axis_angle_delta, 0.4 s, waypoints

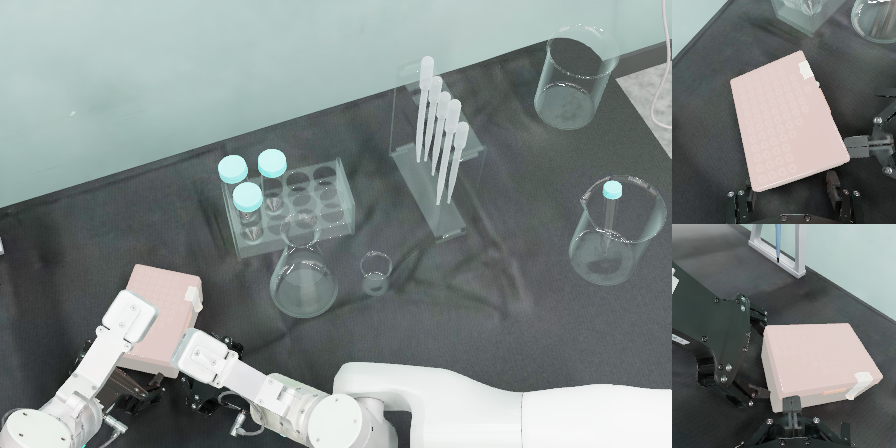R 515 237 44, 70 58 -43, 70 -67 24, 0. L 537 302 29, 59 -37 -72, -71 -66 -25, 66. Camera 58 201 1048, 50 -16 -85, -31 -95 0

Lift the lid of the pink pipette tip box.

right position: 0.2 0.4 2.1; rotation: 0.78 0.19 -0.60 0.2
left position: -0.1 -0.1 -0.2; rotation: -0.40 0.55 -0.73 0.3; gripper: 6.6
